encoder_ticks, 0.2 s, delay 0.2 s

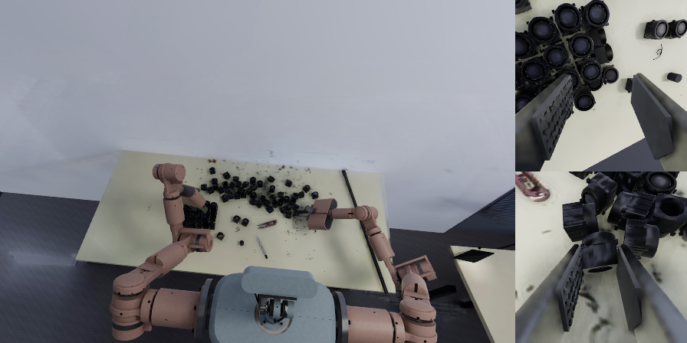R joints -60 67 59 -76 71 66 -59, 507 -129 25, 21 68 -70, 96 -30 1, 25. L joints -129 -104 84 -101 -6 138 8, 445 325 138, 0 -32 -95, -29 -91 30, 46. Camera -89 40 1396, 51 3 -86, 9 -100 1
1366,2811,2719,1183,2854,2796,1377,25,586,866,3004,894,1979,3620,2141,46

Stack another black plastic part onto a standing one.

1378,2794,2721,1143,2858,2822,1414,15,590,868,3003,895,1945,3612,2185,44
